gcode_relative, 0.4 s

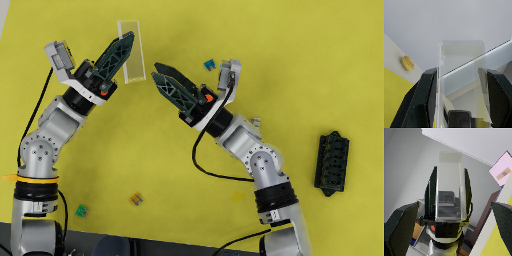R 368 44 159, 51 80 32, 48 4 -87, 72. L 408 93 188, 77 -58 28, -44 -17 88, 37. Camera 106 -26 992, 21 2 -98, 8 -100 0

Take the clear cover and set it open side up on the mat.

T1 G91 G1 X-4.8 Y-43.7 Z-3.6 A-9.9 B-2.5 C-5.2 S72.2
T2 G91 G1 X-10.3 Y-10.1 Z-17.9 A11.7 B4.7 C2.6 S0.0
